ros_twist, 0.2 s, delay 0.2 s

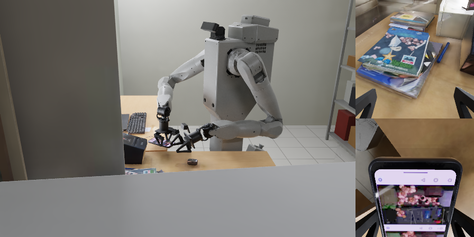R 429 -23 47, -1 0 -100, 81 59 -1, 80. L 453 254 141, 94 2 -33, 1 -100 -2, 89. Camera 961 1703 867, -32 -88 -34, -94 34 0

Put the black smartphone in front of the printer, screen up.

right_twist: {linear: {x: -0.024, y: 0.105, z: 0.012}, angular: {x: -0.02, y: -0.03, z: 0.66}}
right_gripper: {position: 0.040}
left_twist: {linear: {x: 0.000, y: 0.000, z: 0.000}, angular: {x: 0.00, y: 0.00, z: 0.00}}
left_gripper: {position: 0.089}
